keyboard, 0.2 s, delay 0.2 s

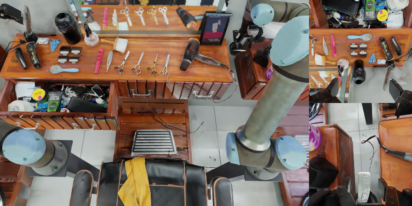R 493 813 738, 16 98 -14, -98 18 9, 53. L -487 502 552, 2 88 48, -100 0 3, 88. Camera 925, 2 90 44, 100 -2 0

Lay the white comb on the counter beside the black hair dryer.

R> d1 f6 s1
